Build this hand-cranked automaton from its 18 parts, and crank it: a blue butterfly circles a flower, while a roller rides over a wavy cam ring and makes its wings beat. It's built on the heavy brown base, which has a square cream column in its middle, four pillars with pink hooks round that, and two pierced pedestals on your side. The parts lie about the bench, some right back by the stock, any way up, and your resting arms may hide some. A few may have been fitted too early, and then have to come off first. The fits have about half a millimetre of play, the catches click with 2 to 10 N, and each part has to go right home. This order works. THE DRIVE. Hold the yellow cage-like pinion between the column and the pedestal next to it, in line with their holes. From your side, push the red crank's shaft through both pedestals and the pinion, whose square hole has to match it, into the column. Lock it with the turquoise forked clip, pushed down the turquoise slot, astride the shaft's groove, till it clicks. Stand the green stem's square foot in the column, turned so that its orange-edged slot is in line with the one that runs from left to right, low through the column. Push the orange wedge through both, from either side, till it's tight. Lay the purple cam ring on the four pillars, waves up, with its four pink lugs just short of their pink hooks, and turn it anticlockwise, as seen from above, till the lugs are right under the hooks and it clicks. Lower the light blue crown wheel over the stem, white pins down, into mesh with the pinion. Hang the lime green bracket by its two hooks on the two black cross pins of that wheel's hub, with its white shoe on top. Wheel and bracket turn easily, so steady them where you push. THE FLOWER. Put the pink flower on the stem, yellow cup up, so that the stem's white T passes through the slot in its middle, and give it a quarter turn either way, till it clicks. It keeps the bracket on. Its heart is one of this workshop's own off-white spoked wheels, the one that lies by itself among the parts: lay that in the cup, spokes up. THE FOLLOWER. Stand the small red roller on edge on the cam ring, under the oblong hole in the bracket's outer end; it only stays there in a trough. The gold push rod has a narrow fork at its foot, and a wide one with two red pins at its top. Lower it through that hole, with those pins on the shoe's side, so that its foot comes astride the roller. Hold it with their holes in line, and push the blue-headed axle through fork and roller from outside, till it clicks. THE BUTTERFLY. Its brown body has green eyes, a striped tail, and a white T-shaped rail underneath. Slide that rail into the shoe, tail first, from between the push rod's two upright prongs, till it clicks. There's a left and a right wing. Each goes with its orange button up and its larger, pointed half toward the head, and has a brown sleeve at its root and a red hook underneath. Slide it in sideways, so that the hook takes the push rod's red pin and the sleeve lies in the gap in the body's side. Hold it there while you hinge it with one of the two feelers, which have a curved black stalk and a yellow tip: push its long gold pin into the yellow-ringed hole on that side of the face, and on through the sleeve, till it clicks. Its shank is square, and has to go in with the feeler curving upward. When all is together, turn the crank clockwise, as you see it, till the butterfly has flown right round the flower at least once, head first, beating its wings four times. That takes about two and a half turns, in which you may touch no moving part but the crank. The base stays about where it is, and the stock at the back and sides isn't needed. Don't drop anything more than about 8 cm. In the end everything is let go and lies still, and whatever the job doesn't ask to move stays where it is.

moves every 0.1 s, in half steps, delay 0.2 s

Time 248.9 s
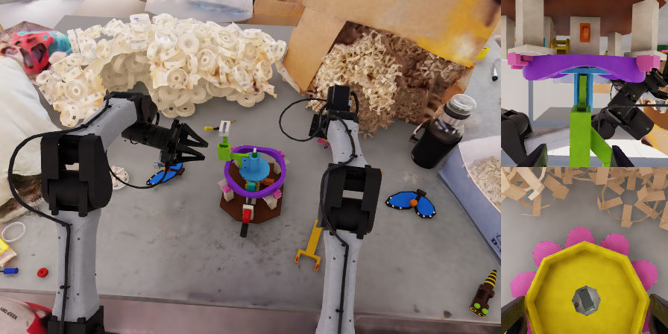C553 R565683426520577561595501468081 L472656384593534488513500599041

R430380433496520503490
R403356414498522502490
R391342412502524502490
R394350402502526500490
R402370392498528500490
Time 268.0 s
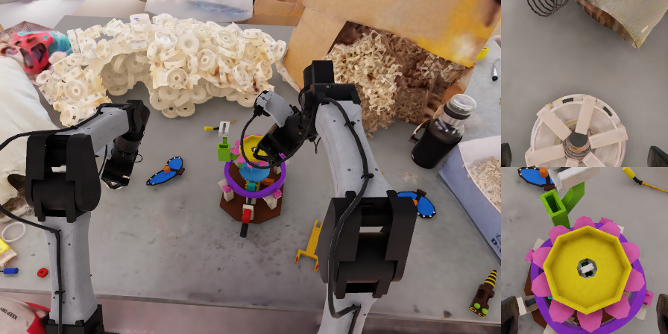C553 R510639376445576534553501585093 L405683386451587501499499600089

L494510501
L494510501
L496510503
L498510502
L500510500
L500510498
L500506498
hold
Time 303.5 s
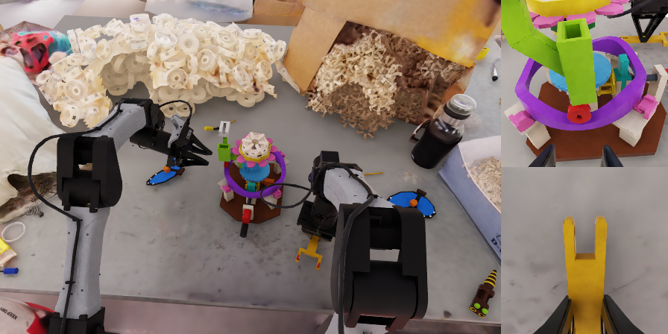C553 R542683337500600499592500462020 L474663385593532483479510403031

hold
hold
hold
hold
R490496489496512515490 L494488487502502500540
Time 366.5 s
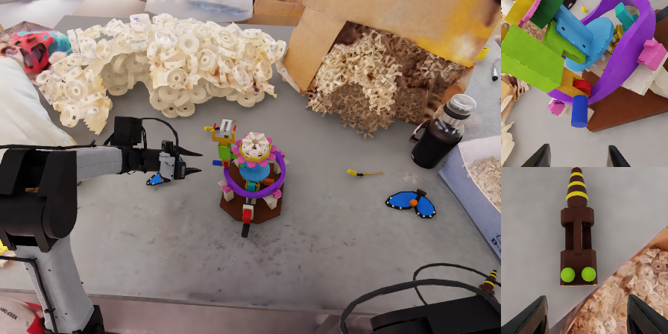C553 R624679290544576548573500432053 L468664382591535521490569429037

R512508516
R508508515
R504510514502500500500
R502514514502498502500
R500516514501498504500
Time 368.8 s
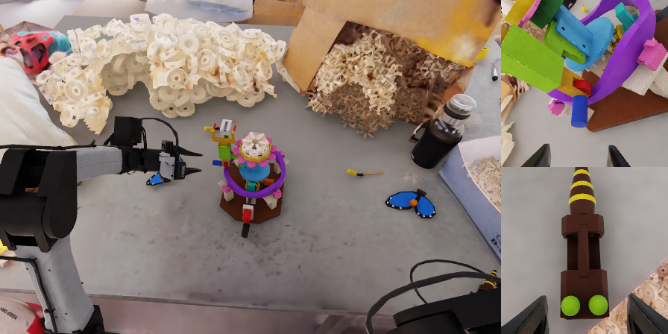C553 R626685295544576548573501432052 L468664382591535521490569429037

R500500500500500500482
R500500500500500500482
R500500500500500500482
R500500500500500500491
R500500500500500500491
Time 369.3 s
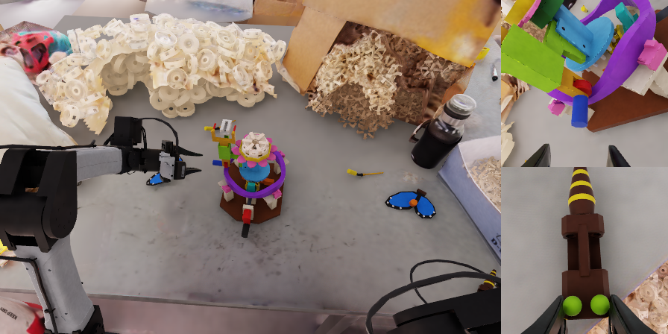C553 R626685295544576548573501432030 L468664382591535521490569429037

R500500500500500500491
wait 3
R490496497499500504490 L505490505493496495500
R481492495497500510490 L508480511488490487500
R462472499496500517490 L512470511476484475500
R442452504495500521490 L515460506467482466500
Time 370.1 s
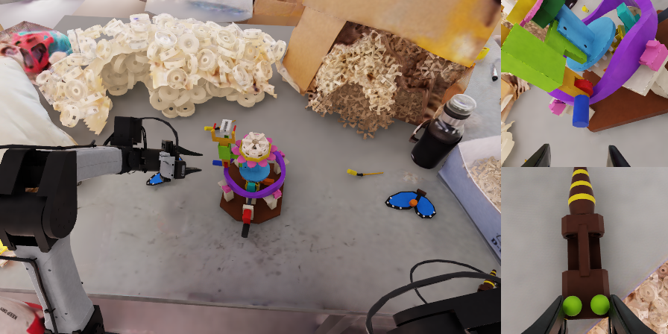C553 R626685295543576548573501432030 L469664382591534522492568428037

R408430519493496521490 L518448500460482459500
R389414531493494521490 L520434499460484455500
R368408540491492521490 L520428497457488453500
R358412540489494522490 L522424495457492451500
R352418539487496520490 L523426493457498453500
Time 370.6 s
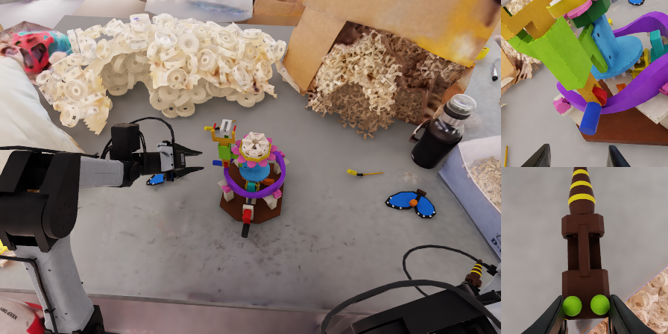C553 R614675299535582546576505435030 L469662383593523528514546413037

R353420534484498518490 L521432489455500454500
R359420532484500516490 L519448491458504459500
R367418528484504512490 L517462490459506465500
R372418526485504508490 L513474494470504476500
R376420525486506504490 L510482497482504484500
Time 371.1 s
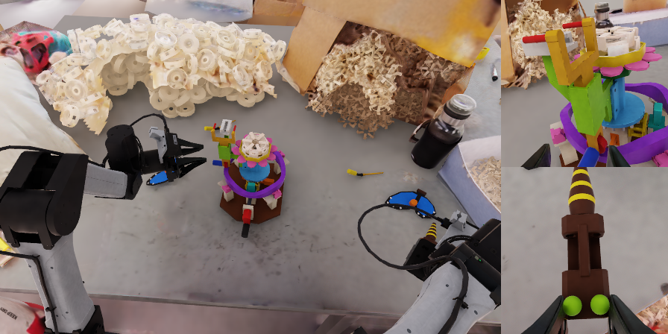C553 R588656313525586545582506443030 L472654382596506527526513404037

R380420525488506500490 L508486499493502493500
R384420526488506498490 L506490499
R390418525489506495490 L506490499
R395420529491506493490 L506490499
R397424530493504491490 L506490501506500499500
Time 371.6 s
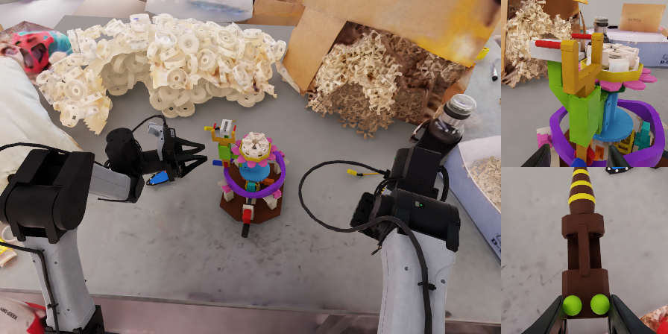C553 R560638326519588544588504453030 L473653382597501525525498403037

R399422530494504489490 L506490501508500499500
R403422531498502488490 L506490501506500499500
R406422533498500486490 L504494501
R414426532502498486490 L500496502
R418428535504498487490 L499498504
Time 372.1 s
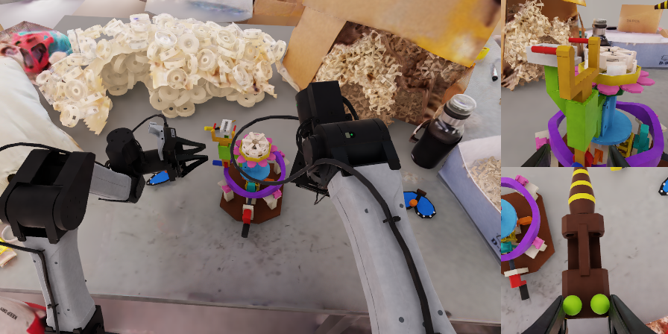C553 R532620339517587546593501463030 L473652381597501524524499403037

R425446539511498490490 L499498504
R428460546515498492490
R421502553520498495490
R410530567524496497490
R402566568522494499490
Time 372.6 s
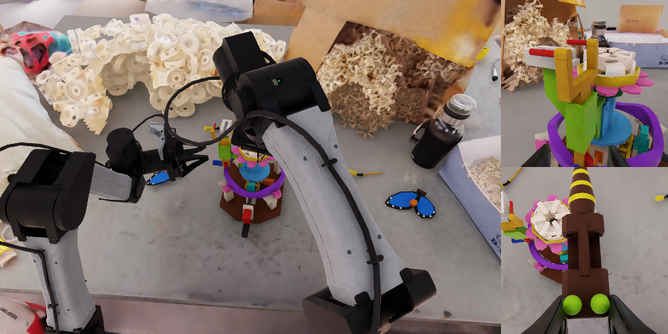C553 R509609351513583554596503472030 L473652381597500524524500403037

R395586575522494499490
R405592574520494497490
R415586570518492496490
R446560562516496496490
R473538556511498494490
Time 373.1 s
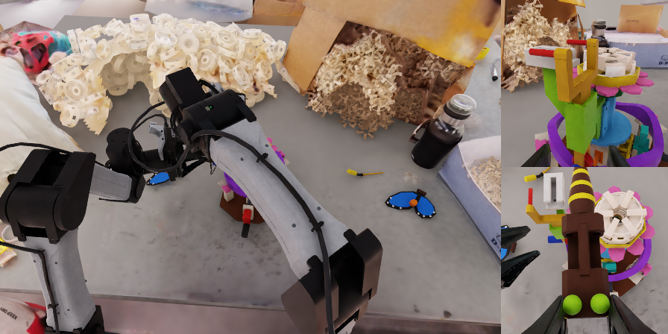C553 R487626360509581558598502482030 L473652381597500524524500403037

R500514542509502495490
R512502531509504495490
R515490520509504495490
R516490516507504495490
R518492514505504493490
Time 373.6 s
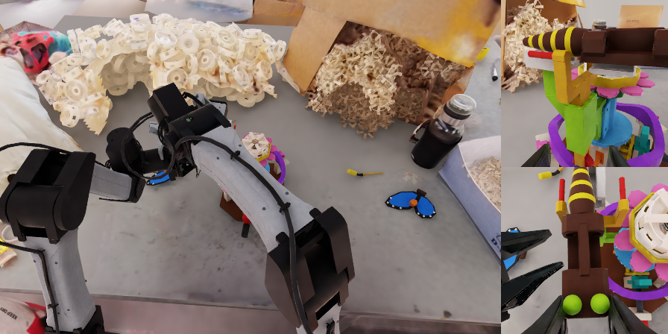C553 R480635367508579560599503484030 L473651381597500524524500403037

R518492514505504493490
R518490514505504493490
R520490511505504493490
R517490510505504495490
R511492507503502495490
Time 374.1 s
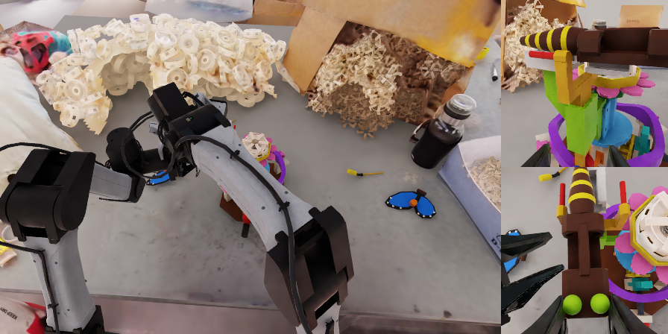C553 R480635368508579561599502483030 L473651381597500524524500403037

R505494503
R500496502
hold
hold
hold
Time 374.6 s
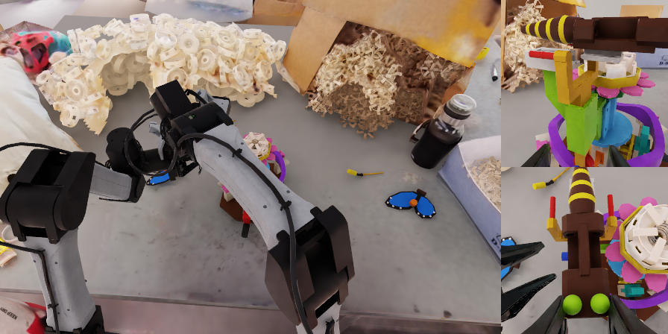C553 R482634369511578562598500482030 L473651381597500524524500403037

L514500510500496498500
L525498521500492498500
L535498521500494498500
L537498517
L530500514
L524504511
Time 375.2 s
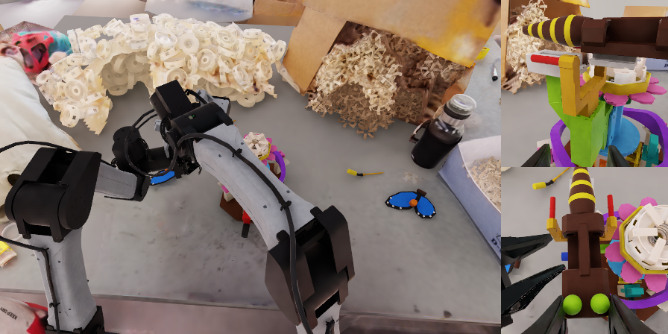C553 R482634369511578562598500482030 L477651384597500526526499403037

L517506508
L516504502
L518502500498502500500
L520502495500504500500
L520502495500506500500
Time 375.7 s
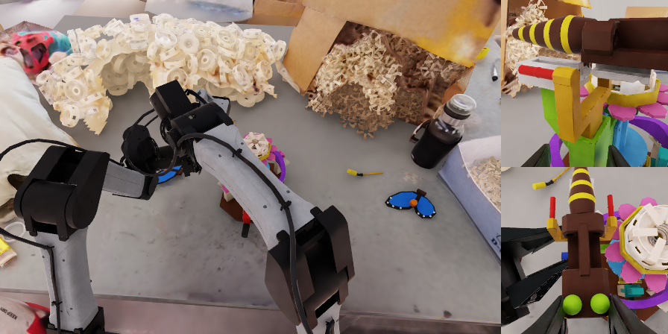C553 R482634369511578562598500482030 L482651385596500527527500404037

L512506496
L508506497
L504504497
L502502498
L504502497
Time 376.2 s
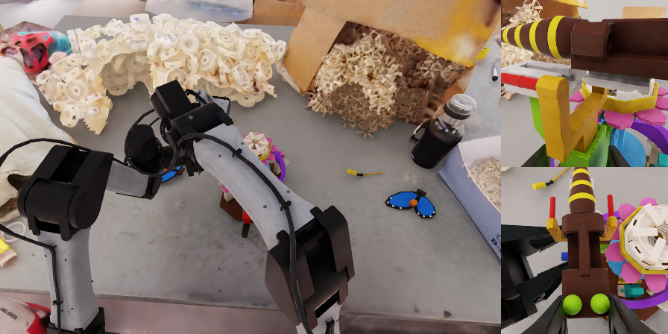C553 R482634369511578562598500482030 L484651385597499525525500403037

L504502497
L502502498
L502504498
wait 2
L500500498500500500495
L500500498500500500495
L500500498500500500494
L500498498500500500494
L500498498500500500494
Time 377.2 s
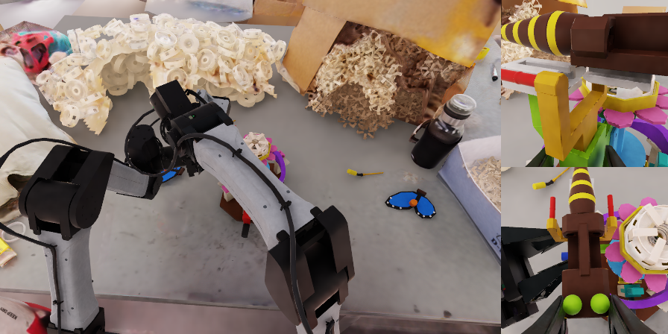C553 R482634369511578562598500482030 L484652385597500525525500403033

L500500498500500500494
L500500498500500500494
L500500498500500500494
L500500500500500500494
L500500500500500500495
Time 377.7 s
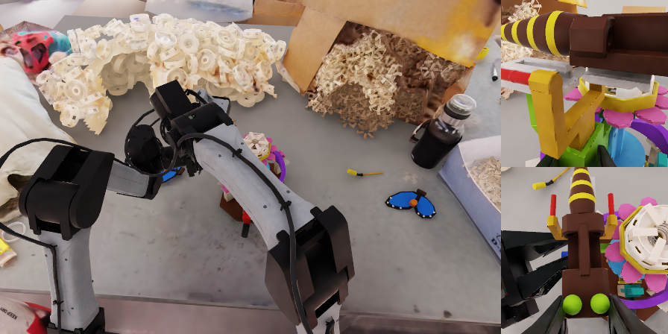C553 R482634369511578562598500482030 L484652385597500525525499403024

L500500500502500500495
L500500500502500500507
hold
hold
hold
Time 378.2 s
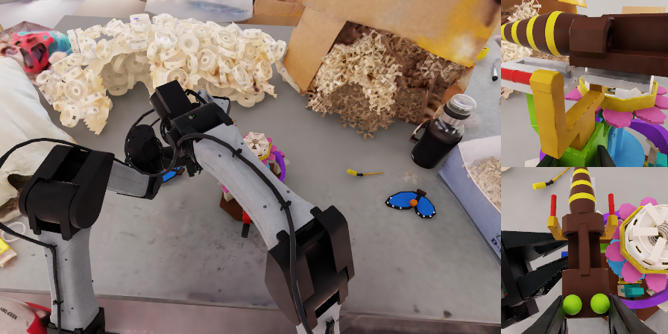C553 R482634369511578562598500482030 L484652385597500525525499403024

R501500504
R501502508
R502502514502502500490
R504500518
R504498516
R506500513500502500490
R503500508
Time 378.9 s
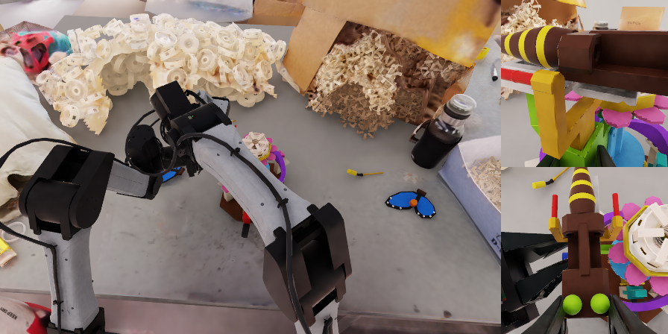C553 R482636370511578562598500482030 L484652385597499524524499403023

R503500506
R504500501
R506500499
R506500499
R506500499
R504500499
R504500497
R504500497
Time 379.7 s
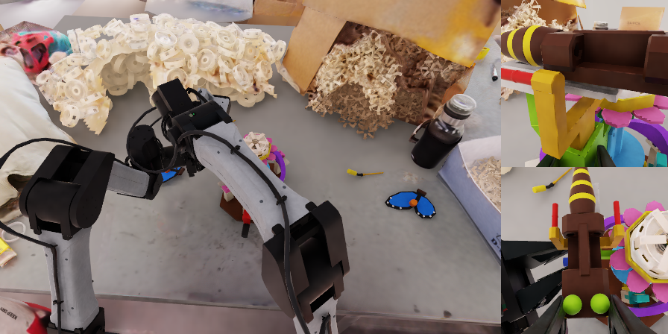C553 R482636372511578562598501481030 L484652385597499524524500403023

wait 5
R500494486502504498490
R496490474502508498490
R500490482502506498490
R505492493504502499490
R504490497
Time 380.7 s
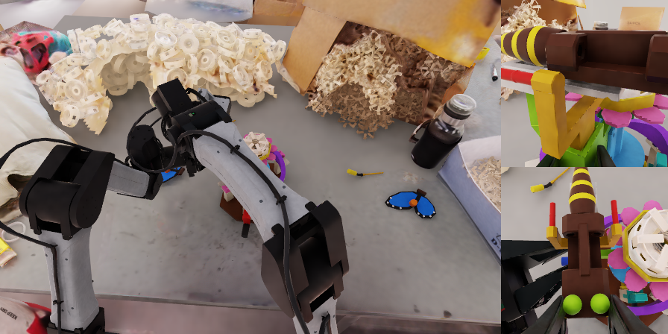C553 R482636371512578562598500480030 L484652385597499524524500403023

R502490498
R499490496
R497490496
R497490496
R497490496
R499492496
R500490498
R502490498
R502492498
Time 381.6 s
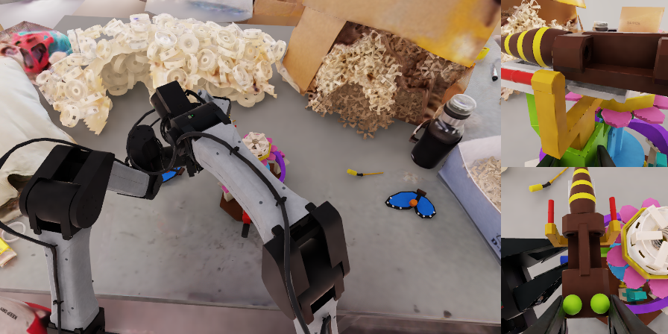C553 R482636371513577562598500480030 L484652384597499524524500403023

R502492500
R502492500
R500494502
R500496502
R500496502
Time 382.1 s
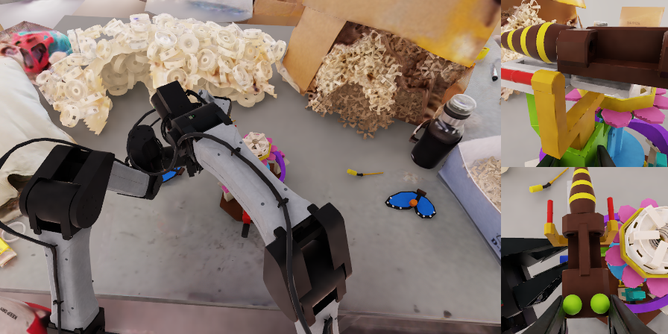C553 R483635370512577562598500480030 L484652384597499524524500403023

R500496502
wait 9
R499498504
R497500506
R495502509500502500490
R495506511
R498512512
R500522514495502497490
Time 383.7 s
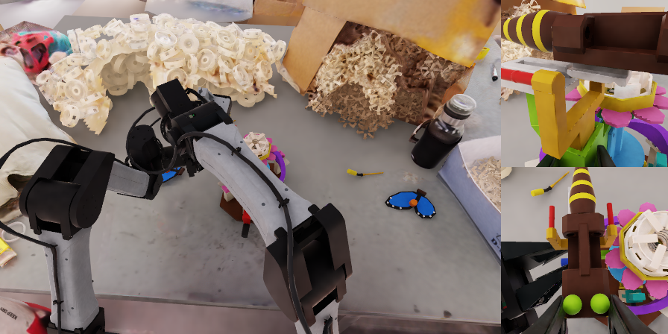C553 R483633371512576564598501480030 L484652384597499524524500403023

R498528512494502497490
R498528512494502497490
R499536510491502495490
R501540508491502493490
R501542508491502493490
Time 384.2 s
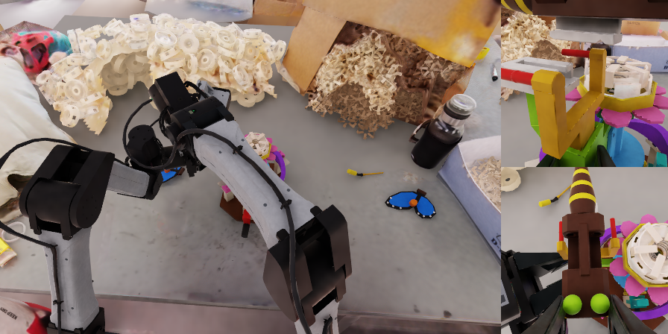C553 R482630372511574566598504480030 L484652384597499524524500403023

R501542506491502493490
R501536506491502495490
R502522502494502497490
R502512498
R501512496
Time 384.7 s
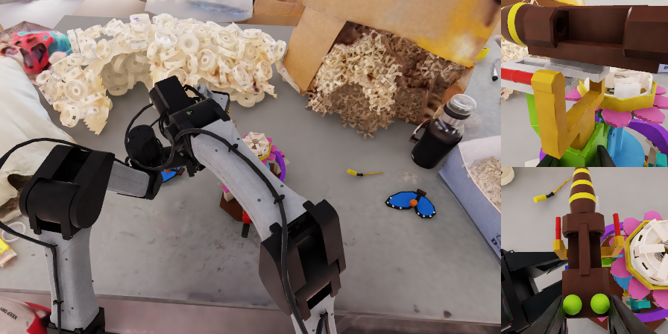C553 R482634373513575564598501479030 L484652385597499524524500403023

R501510496
R502510498
R501510496
R501510496
R501510496
R501510496
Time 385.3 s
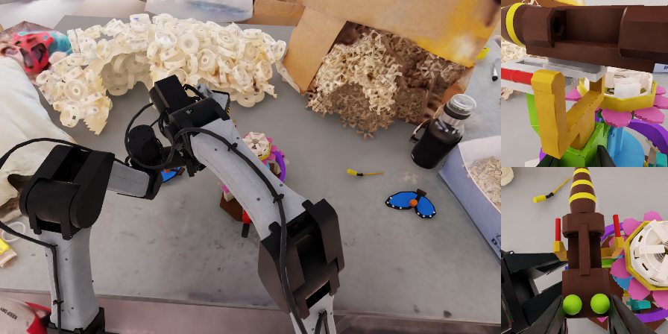C553 R482634374513576564598501478030 L484652385597499524524500403023

R501510496
R501510496
R501510496
R502510498
R502508498
R502508498
R502508498
R500508498
R502508498
R502508498
R500508498
R500506498
R500506498
R496488501505498503490
R492468503511498507490
R492466501511498507490
R494464497509498507490
R495468493507496505490
R496468488507496505490
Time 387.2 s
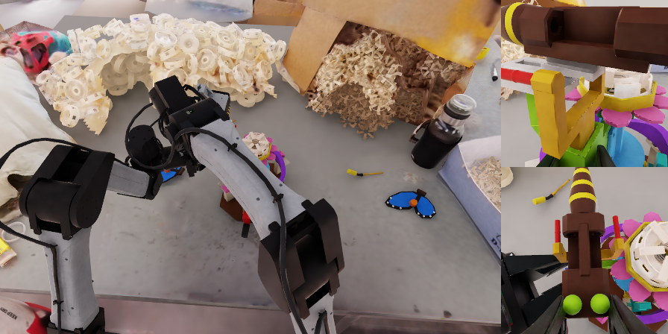C553 R482634374513575565598501478030 L484652385597499524524500403023

R496472484505496505490
R497474480505496503490
R499486480500496502490
R501496480496496499490
R501496480494496499490
R501496480494496499490
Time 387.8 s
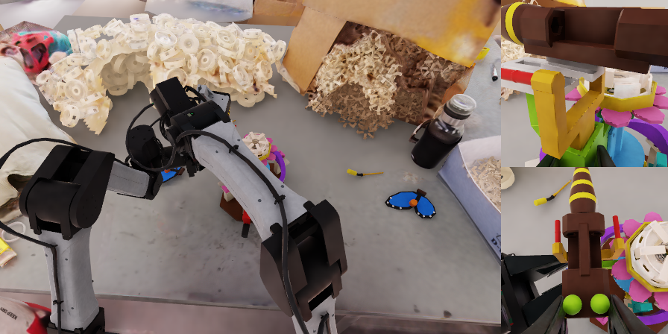C553 R482634374513574566598503478030 L484652384597499524524500403023

R501494480494496499490
R501496480494496499490
R501494480494496499490
R501494480494496499490
R501496480494496499490
R501496480496496499490
R496456486507496505490
R491418491518496512490
R491426493516496512490
R489432495516496510490
R485442508520498511490
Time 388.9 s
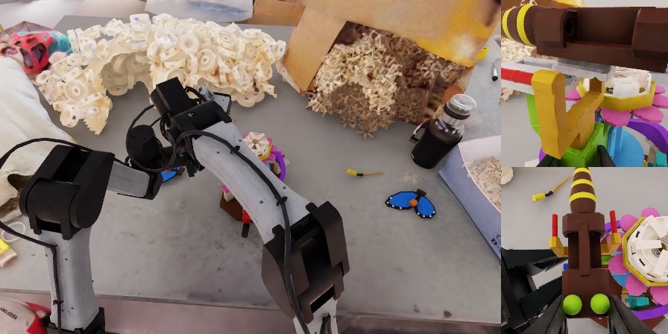C553 R483634371513577563598501479030 L484652384597499524524501403023

R482448517522498511490
R482456517519500509490
R482464517517500510490
R488474514513500506490
R491484511511500505490
R490484514511500505490
R490482514511500505490
R490482514511500505490
R490482514511500505490
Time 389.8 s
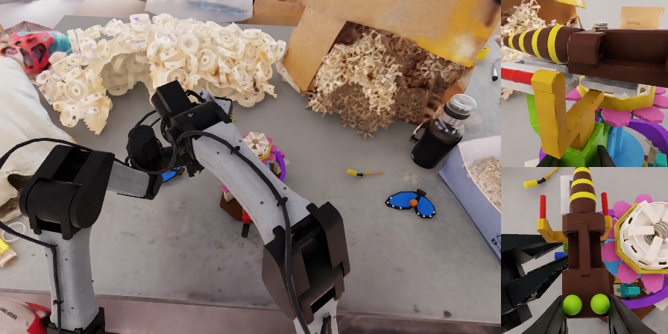C553 R484636369514578560598498479030 L484652384597499524524500403023

R490482514511500505490
R490482514511500505490
R490482514511500505490
R491484511509500505490
R491484511509500505490
R491484511509500505490
R491484509509500505490
R493484509509500505490
R495484509506500503490
R497484506506500503490
R499484504
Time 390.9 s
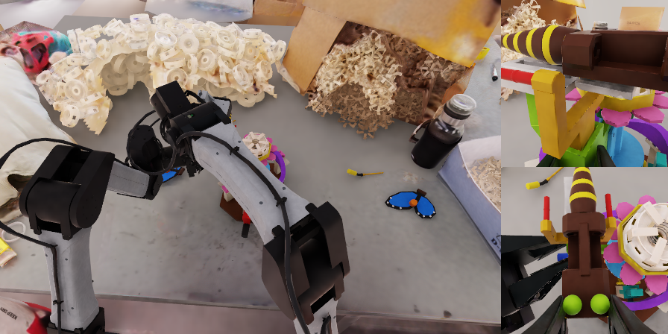C553 R483636370514578561598499480030 L484652384597499524524500403023

R499484504
R500486502
R500488502
R502488502
R502488500
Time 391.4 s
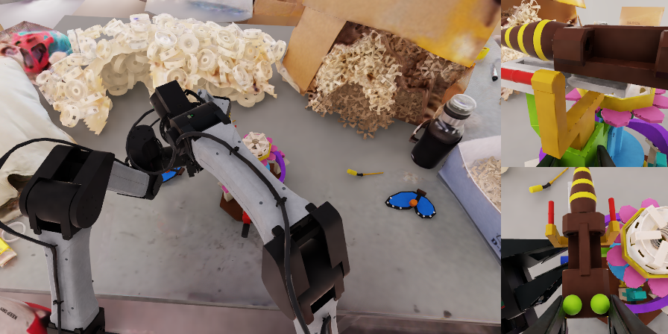C553 R482635371513577562598500480030 L484652384597499524524500403023

R502488500
R502488502
R502490500
R502490500
R502492500
R502496500
R500498502
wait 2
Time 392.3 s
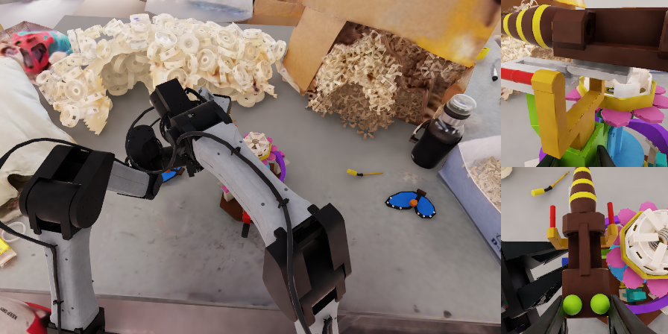C553 R482634371512577563598501480030 L484652384597499524524500403023

R500504500
R500506500
R500506500
R500510500
R500512502
R500514502496500499490
R500518502
R500520502
R500522502495500497490
R498522502495500497490
R498524502495500497490
R498524502495500497490
R498524502495500497490
R498524502495500497490
R498524502495500497490
R498522502495500497490
R498522502495500497490
R498522502495500497490
R500516500
R500510498
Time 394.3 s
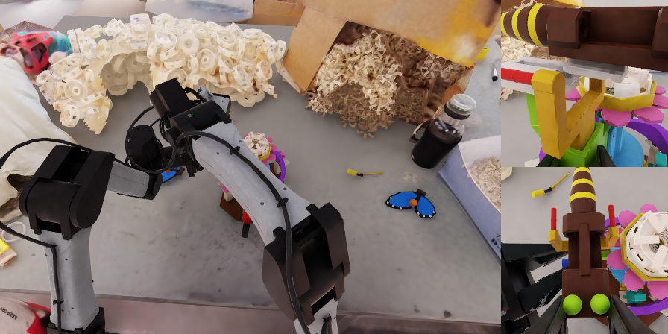C553 R482634371513576563598501480030 L484652384597499524524500403023

R502504498
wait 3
R504504497496500501490
R506508499
R506506503
R505506507498502500490
R503504510
R504504514
R502502516500504502490
R502502518
R505498522502504502490
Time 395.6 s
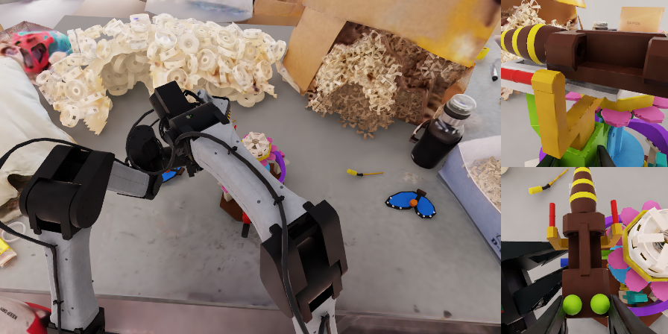C553 R482636371514577563598499480030 L484652384597499524524500403023

R506496525505504503490
R505498524503504504490
R504498518
R504498514
R504498514
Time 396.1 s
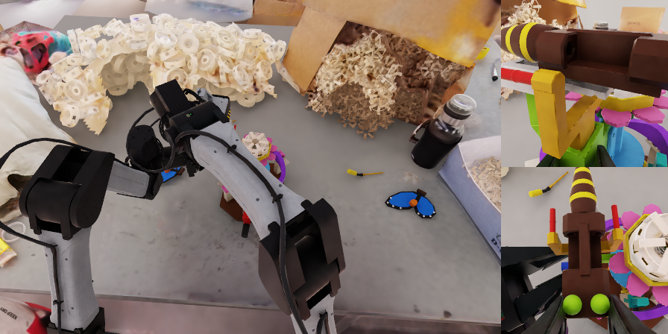C553 R482636373514576563598499479030 L484652385597499525525499403023

R504498514
R504498514
R504498514
R502498512
R501500506
R501500504
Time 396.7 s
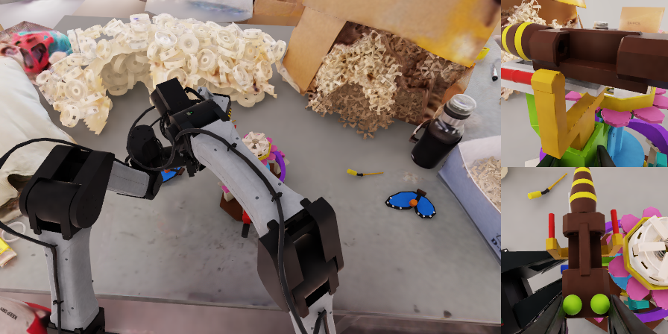C553 R482636374514576563598499478030 L484652385597499524524500403023

hold
hold
hold
hold
hold
hold
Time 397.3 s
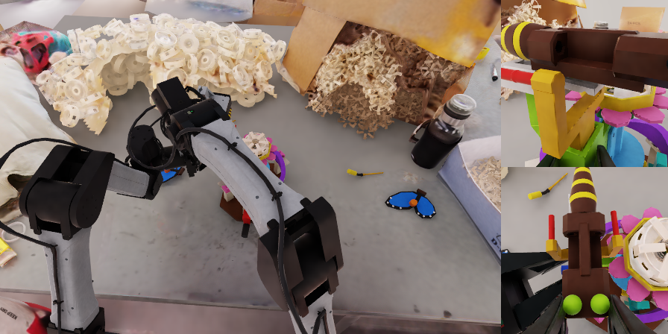C553 R482636374514577563598500478030 L484652385597499525525500403023

R504490516506500499490 L501494492502504500500
R508480527510502499490 L502490486504508499500
R506484529506498501490 L502488486504508499500
R506488527502494502490 L502490486504508499500
R506486525504494499490 L504492483506510499500
R507484533506496499490 L505492479506512499500
R507478539512500500490 L508490473510516501500
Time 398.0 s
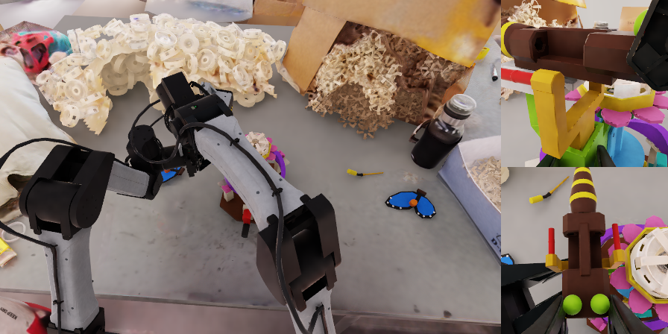C553 R483636377512577562598501479030 L484652385597499525525500403023

R510470545516502502490 L510490466512520500500
R512466545520506501490 L511490460514522500500
R517460548524508501490 L514488456514524500500
R516464544524508501490 L514490456514524500500
R516468542522508499490 L512490456514524500500
